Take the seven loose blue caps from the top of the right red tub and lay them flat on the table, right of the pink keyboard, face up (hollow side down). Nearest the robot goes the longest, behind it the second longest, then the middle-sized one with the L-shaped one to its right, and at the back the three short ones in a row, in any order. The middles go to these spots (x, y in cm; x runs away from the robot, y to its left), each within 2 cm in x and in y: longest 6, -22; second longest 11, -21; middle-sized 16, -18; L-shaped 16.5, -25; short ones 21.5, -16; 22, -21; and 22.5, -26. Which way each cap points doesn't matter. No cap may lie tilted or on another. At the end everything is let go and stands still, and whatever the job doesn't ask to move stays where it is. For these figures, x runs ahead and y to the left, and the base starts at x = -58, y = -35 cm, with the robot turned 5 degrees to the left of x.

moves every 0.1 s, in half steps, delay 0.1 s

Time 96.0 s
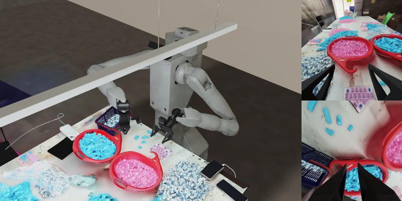C534 R458799596499600500508500400027e402745688 L509790569438536430426503567089e638817632 E500555

R451500496500526500500e488476519
R437494493499528501500
R430492491499532499500
R445494493499526499500
R438498494500528500500
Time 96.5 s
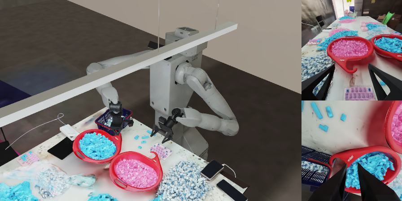C534 R443800594500600501482501402027e400743692 L509790569438536430426503567089e638817632 E500555

R431498492500532500500
R449498495500524500500
R444496494500526500500
R432498494500534500500e494488514
R448498496500526500500e494486511
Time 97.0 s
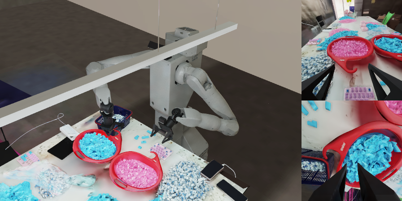C534 R432800592501600501459501409027e399743695 L509790569438536430426503567089e638817632 E500555

R439494493499526501500
R432494494500532500500
R449498495500524500500
R442508496500524500500
R439514496499524499500
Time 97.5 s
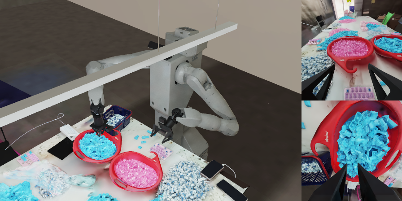C534 R419800590500600501442500418027e399742696 L509790569438536430426503567089e638817632 E500555

R445518496499524499500
R456514499500518500500
R479520500500508500500
R492526500
R499530501
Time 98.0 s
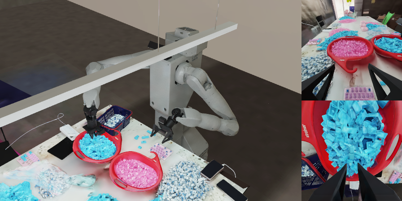C534 R409804589499600500431499427027e399744696 L509790569438536430426503567089e638817632 E500555

R498526504
R497520503
R497512503
R497510503
R499512501
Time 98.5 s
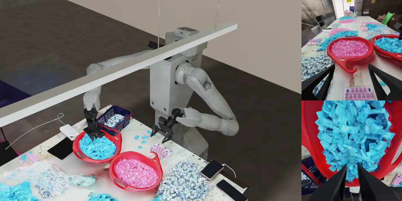C534 R409809589500600500431500427027e399747697 L509790569438536430426503567089e638817632 E500555

R499516501
R499514501
R500508503
hold
hold
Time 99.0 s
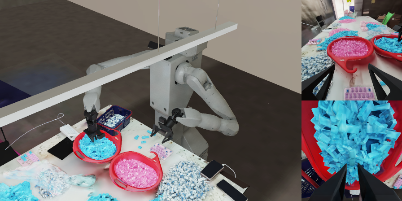C534 R408811590500600500431500428027e399749697 L509790569438536430426503567089e638817632 E500555

hold
R497508500500496500500
R497516500500492500500
R499518501500494500500
R500516503
R500512500
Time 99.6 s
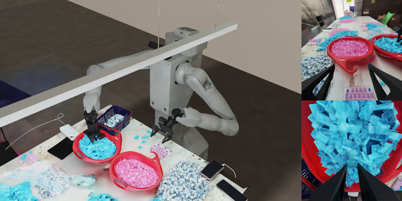C534 R408814589500600500434500425027e399750697 L509790569438536430426503567089e638817632 E500555

R500508500
R500506500
R500504500
R500504500500500500482
R500502500500500500482
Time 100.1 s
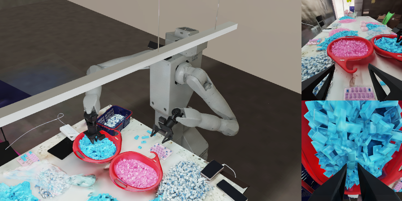C534 R408815589501600500434500425019e400751697 L509790569438536430426503567089e638817632 E500555

R499504499500500500491
R501502501501500499494
R501500501500500500494
R500500500500500500494
R499486501
R497472500
R497448500500500500504
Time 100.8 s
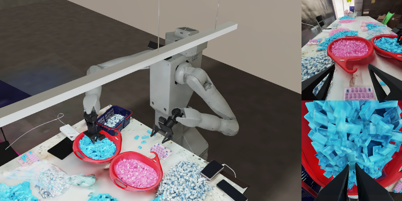C534 R408815589501600500434500425016e400750697 L509790569438536430426503567089e638817632 E500555

R497428500
R500434500
R504444499
R501470504
R498486504
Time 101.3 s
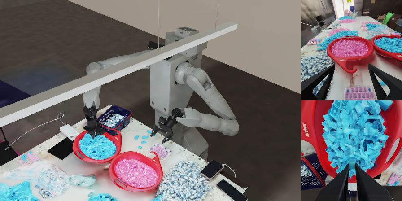C534 R409802588500600499435499424016e399744697 L509790569438536430426503567089e638817632 E500555

R497494506
R498496504
R498496504
R498496504
R498496504
R499496501
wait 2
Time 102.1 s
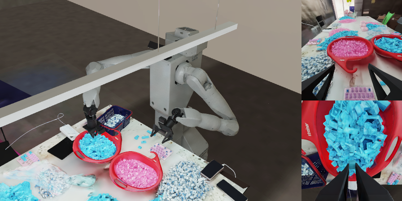C534 R409802589500600499434500425016e399744697 L509790569438536430426503567089e638817632 E500555

hold
R529498509500494500500
R559498517500486500500
R554498515500486500500
R553496514500484500500
R560496516500480500500
R564498520501476501500
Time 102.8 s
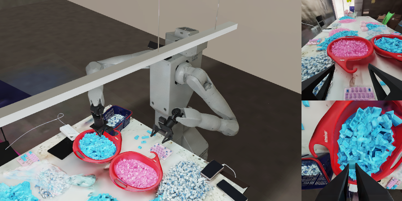C534 R421803592501600500442500418016e398744698 L509790569438536430426503567089e638817632 E500555

R571498519500474500500
R571496516499474501500
R570494518499474501500
R571496519499474501500
R571496516499474501500
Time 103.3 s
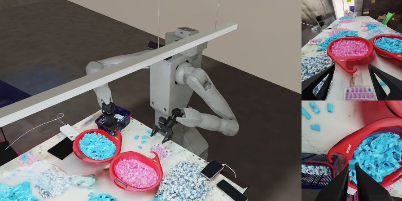C534 R437803598501600501460501408016e398744698 L509790569438536430426503567089e638817632 E500555

R570496515499474501500
R573496515500474500500
R577498517500472500500
R574498516499474501500
R569516516499474501500
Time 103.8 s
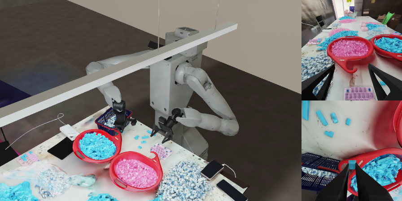C534 R456803604501600501482501402016e399744695 L509790569438536430426503567089e638817632 E500555

R563532513499472501500
R558540510500474500500
R549554509501480499500
R542562508499484499500e513556491
R534566507499486499500e514564495
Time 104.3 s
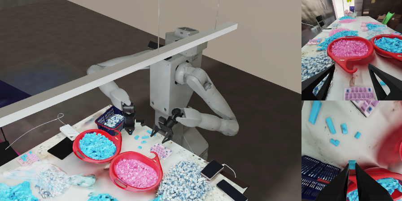C534 R467812606499600500499500400016e401748691 L509790569438536430426503567089e638817632 E500555

R528572510501490499500
R518562505
R513546496e513548502
R509536498e512550508
R508534500
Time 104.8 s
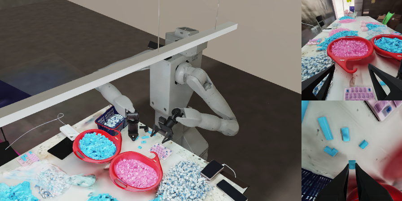C534 R471826607499600500505500400016e404760691 L509790569438536430426503567089e638817632 E500555

R508530503
R504520499
R503514494e508526506
R503512494e510530508
R506516500
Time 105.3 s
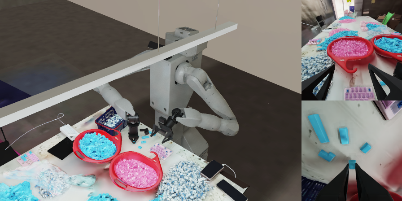C534 R471832607499600500505500400016e406766692 L509790569438536430426503567089e638817632 E500555

R506514503
R501512499
R502506496499500499514
R502504496499500499514
R503502497499500499511
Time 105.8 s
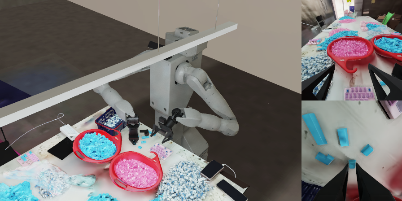C534 R472835608500600501504501400024e407770693 L509790569438536430426503567089e638817632 E500555

Re504510502
R500498497e504508502
hold
hold
R501496499
